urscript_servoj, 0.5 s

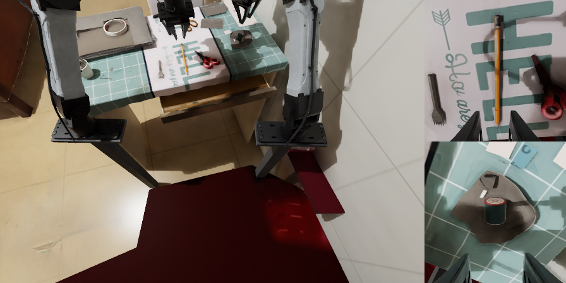R joints 18 129 120 -83 0 -32, 410 -179 530, -3 -1 -100, 76 -65 -1, 41. L joints -43 118 103 -72 -5 -56, 311 44 530, 9 4 -100, 23 -97 -1, 24. Camera -284 -77 957, 43 1 -90, 2 -100 0
servoj([0.3114, 2.2478, 2.0964, -1.4438, 0.0005, -0.5534]) # right
rq_move(148) # right
servoj([-0.7473, 2.0648, 1.7992, -1.2596, -0.0924, -0.9694]) # left
rq_move(194) # left

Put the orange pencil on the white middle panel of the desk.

servoj([0.3114, 2.2331, 2.0964, -1.4438, 0.0005, -0.5534]) # right
servoj([-0.7473, 2.0646, 1.7993, -1.2596, -0.0905, -0.9700]) # left
rq_move(193) # left
